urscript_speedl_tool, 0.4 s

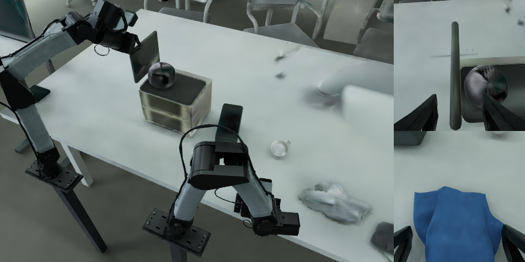R 203 882 496, 8 58 81, 99 4 -13, 97. L -226 534 909, 35 59 72, 89 3 -45, 49. Camera 906, 0 74 68, 100 0 0

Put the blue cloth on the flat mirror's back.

speedl(in_tool([-0.009, -0.008, 0.018, 0.03, -0.01, 0.02]), a=5) # right
rq_move(1) # right
speedl(in_tool([-0.032, -0.096, -0.174, -0.03, 0.04, -0.01]), a=5) # left
rq_move(126) # left
